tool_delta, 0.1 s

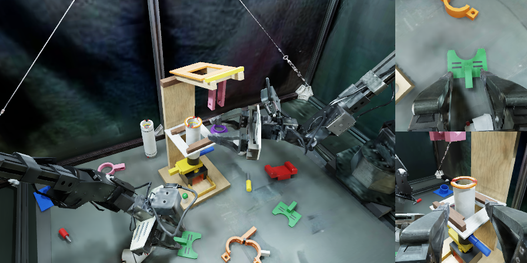R 41 429 482, -99 -1 13, 13 1 99, 46. L -36 611 303, 70 70 -13, -18 -1 -98, 37. Camera 633, 1 67 74, 100 -1 0

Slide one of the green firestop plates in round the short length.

R500500500500500500501 L501502507500500500499
